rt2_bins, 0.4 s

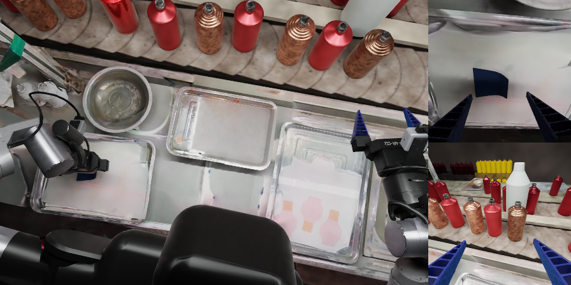R 439 -325 305, 93 25 -26, 25 -97 -1, 103. L 198 381 57, 0 0 -100, 17 -99 0, 87. Camera 142 1 1076, 20 4 -98, 20 -98 0

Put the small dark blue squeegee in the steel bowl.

0 128 128 128 128 128 128 0 129 132 125 128 127 122 42
